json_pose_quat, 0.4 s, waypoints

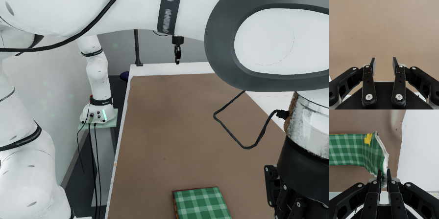R 477 -647 291, -2 -4 -100, 3 -100 4, 12. L 478 516 201, 0 0 -100, -3 -100 0, 41. Camera 297 -800 595, 7 87 -49, 100 -8 0
{"right": {"position": [0.477, -0.647, 0.291], "rotation": [0.022, 1.000, 0.016, -0.009], "gripper": 0.012}, "left": {"position": [0.478, 0.516, 0.201], "rotation": [0.001, 1.000, -0.013, 0.000], "gripper": 0.041}}

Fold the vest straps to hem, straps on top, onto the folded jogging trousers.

{"right": {"position": [0.454, -0.573, 0.296], "rotation": [0.107, 0.994, 0.031, 0.003], "gripper": 0.000}, "left": {"position": [0.478, 0.517, 0.201], "rotation": [0.001, 1.000, -0.010, 0.002], "gripper": 0.040}}
